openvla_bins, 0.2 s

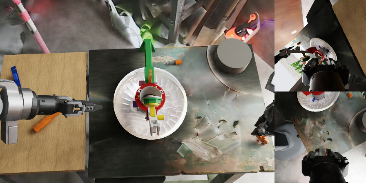R 320 102 904, -17 38 91, 48 -77 42, 26. L -114 40 901, 77 4 63, -62 -18 76, 36. Camera 959, 0 -44 -90

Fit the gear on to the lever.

146 135 139 123 147 134 66 116 128 132 126 113 139 74
